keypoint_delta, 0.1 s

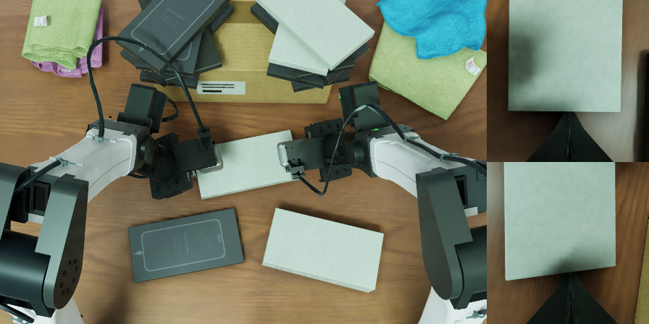R 109 889 346, -50 82 26, -18 -40 90, 0. L -98 889 300, 42 90 8, 21 -1 -98, 0. Camera 904, 0 94 35, 100 0 0

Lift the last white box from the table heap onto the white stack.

R488500492486494489485495489 L511494507513494501514494502
